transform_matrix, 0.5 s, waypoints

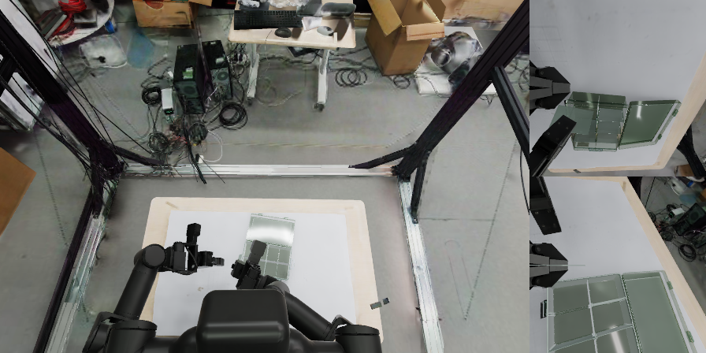R 313 63 99, 45 27 -85, -22 -89 -40, 1. L 319 137 91, 10 -59 -80, -1 -80 59, 0. Camera 45 -39 1329, 47 1 -88, 2 -100 0
right matrix: 0.864 -0.218 0.455 0.313 -0.366 -0.891 0.267 0.063 0.347 -0.397 -0.850 0.099; gripper: 0.001
left matrix: 0.994 -0.013 0.104 0.319 0.052 -0.804 -0.592 0.137 0.091 0.594 -0.799 0.091; gripper: 0.000

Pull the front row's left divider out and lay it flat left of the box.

right matrix: 0.800 -0.248 0.546 0.306 -0.531 -0.716 0.453 0.107 0.278 -0.653 -0.705 0.079; gripper: 0.000
left matrix: 0.993 0.037 0.108 0.200 0.087 -0.863 -0.498 0.159 0.075 0.504 -0.861 0.082
